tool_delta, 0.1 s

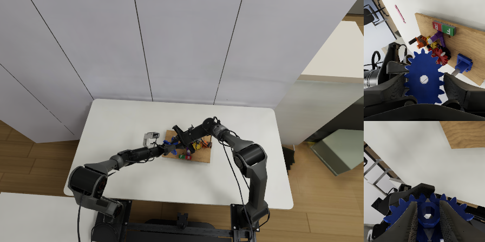R -32 943 393, -78 61 -16, 58 59 -56, 22. L -49 941 382, 80 44 41, -57 76 31, 61. Camera 1091, 1 87 49, 100 -1 0

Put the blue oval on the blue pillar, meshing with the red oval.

R500500500500500500478 L500500500500500500464
